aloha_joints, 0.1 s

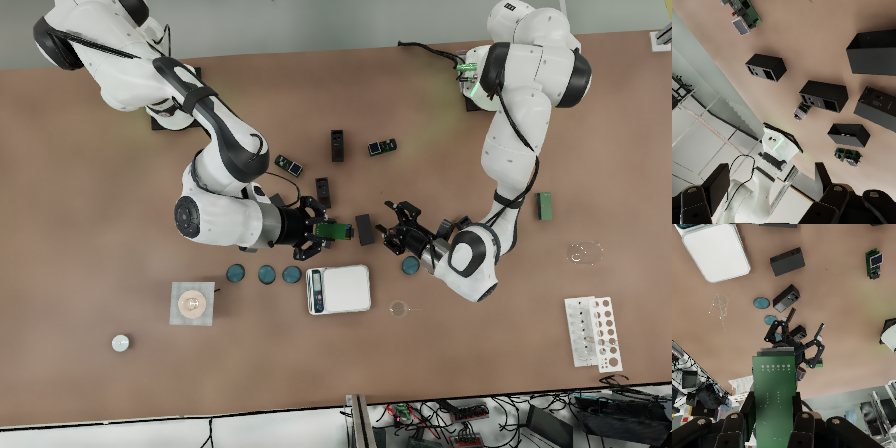R joints 69 1 -36 -100 39 123 121, 486 -43 494, 4 66 -75, -98 16 9, 35. L joints -41 32 20 -97 -61 85 -86, 427 108 237, -63 -62 -47, 75 -32 -57, 74. Camera 584 -39 1525, -11 1 -99, 7 100 0
[-0.712, 0.560, 0.356, -1.695, -1.070, 1.486, -1.495, 0.84, 1.206, 0.023, -0.620, -1.743, 0.682, 2.145, 2.118, 0.40]

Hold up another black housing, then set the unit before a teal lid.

[-0.774, 0.588, 0.358, -1.614, -0.931, 1.564, -1.377, 0.84, 1.200, 0.101, -0.624, -1.630, 0.632, 2.089, 2.071, 0.00]
